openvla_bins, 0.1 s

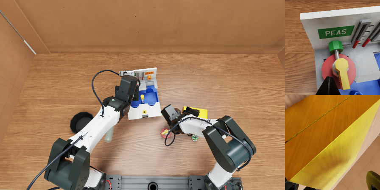R 269 117 923, 66 -14 74, 18 -93 -33, 79. L -63 -36 854, 5 -36 93, 100 3 -4, 0. Camera 923, -1 -46 -89

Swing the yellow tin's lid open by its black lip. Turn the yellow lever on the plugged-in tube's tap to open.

126 123 124 131 126 129 212 129 128 128 127 127 128 0
